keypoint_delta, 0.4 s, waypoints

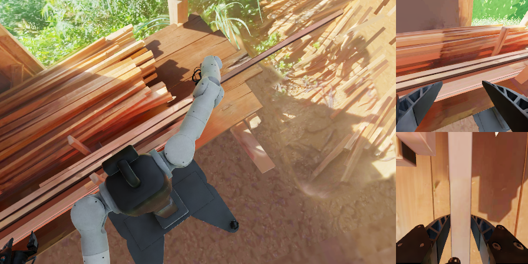R 49 1535 792, -9 99 -6, -56 0 83, 31. L -748 1293 -36, -25 58 77, 95 1 30, 80. Camera 1563, 0 95 32, 100 0 0

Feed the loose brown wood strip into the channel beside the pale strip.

R500488502483500526517500474 L499500500
